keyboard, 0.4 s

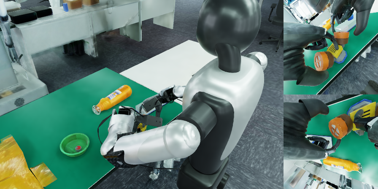R 32 791 906, -17 93 -34, -85 3 52, 79, tips 37 88 125, 40 164 138, 23 110 67, 1 114 69, -21 114 67. L 7 801 810, 18 97 -16, 4 -17 -99, 68, tips 68 -90 133, 74 -150 141, 47 -101 73, 25 -111 71, 5 -114 70. Camera 886, 0 58 81, 100 0 0

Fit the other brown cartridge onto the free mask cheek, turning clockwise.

R> d5 r18 w12 z5 L> a2 r15 s3 x1
